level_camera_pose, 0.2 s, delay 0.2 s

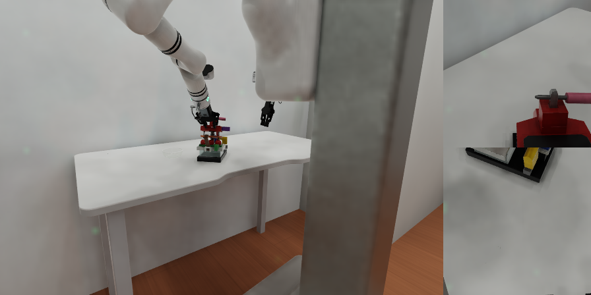R 198 144 1042, -21 98 -7, -25 1 97, 33. L -44 128 881, 15 65 75, 98 0 -19, 28. Camera 273, 0 24 97, 100 0 0
R549536510479598493475501597033 L489532470515565575598500481028

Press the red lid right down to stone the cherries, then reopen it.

R549536510479598493476501597034 L488535468515562577598500481021
